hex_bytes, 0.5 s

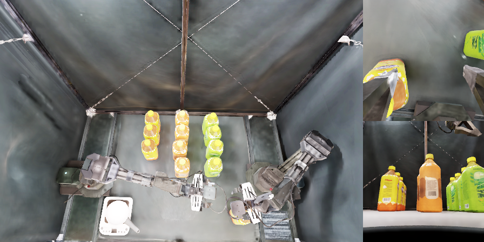R 256 990 77, -40 92 5, -21 -15 97, 69. L 154 1023 112, 73 68 -6, 12 -5 99, 69. Camera 1251, 2 90 43, 100 -2 0

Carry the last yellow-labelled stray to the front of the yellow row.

6A667975196588377D0006D06A297B7E06DA79E000
